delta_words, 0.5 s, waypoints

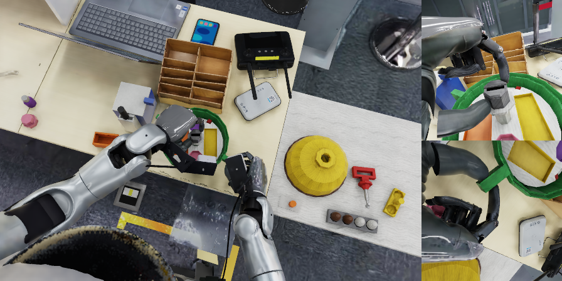R 57 920 214, -70 57 43, 52 1 85, 13, tips 62 133 72, 21 147 110, 8 114 53, -11 115 52, -33 111 53. L -43 866 272, 32 95 6, -68 27 -68, 33, tips 46 -111 95, 14 -146 116, -6 -101 57, -21 -103 55, -45 -99 55. Camera 1002, 0 96 29, 100 0 0

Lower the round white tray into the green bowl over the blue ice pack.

R close 13t500500500i500499500 L up 8 near 3 tipaway 1 cw 1 tipright 2 close 33t501501501i500500500
